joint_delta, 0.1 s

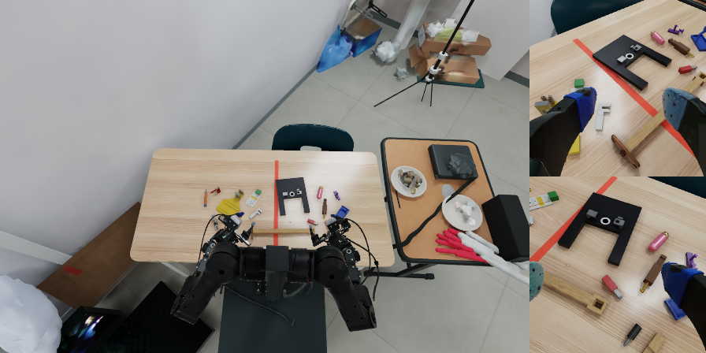R joints -42 31 14 112 20 26 -3, 235 -188 178, 81 40 -43, 48 -88 7, 94. L joints 43 -34 -6 120 -20 -25 -1, 222 112 210, 74 -60 -30, -63 -78 -1, 54. Camera -160 24 1328, 46 2 -89, 4 -100 0

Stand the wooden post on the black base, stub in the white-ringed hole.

R497518533470546521492500 L417445580512510517626496
